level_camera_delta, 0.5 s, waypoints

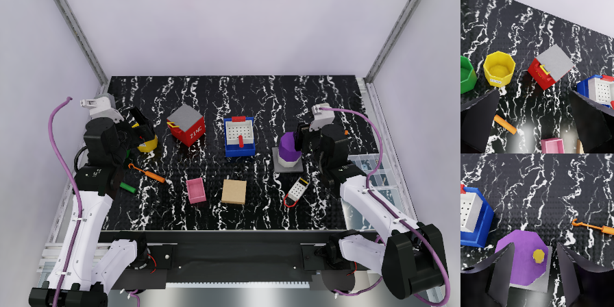R 228 773 528, -20 33 92, 98 0 21, 46. L -277 671 486, -2 32 95, 94 -31 12, 86. Camera 952, -1 86 51, 100 1 0

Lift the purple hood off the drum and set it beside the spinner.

R503531501494500498499 L500500500
